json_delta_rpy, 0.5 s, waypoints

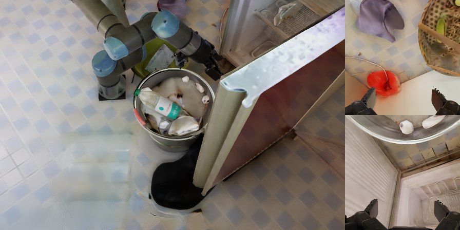R 477 -537 449, 68 -7 -73, -2 99 -12, 88. L 377 366 443, 50 -1 -87, -1 100 -2, 87. Camera 248 -1149 1339, 3 44 -90, 100 -7 0

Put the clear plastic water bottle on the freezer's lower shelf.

{"right": {"position": {"x": -214.4, "y": -26.6, "z": -97.2}, "rotation": {"roll": -4.8, "pitch": 12.2, "yaw": -24.9}}}
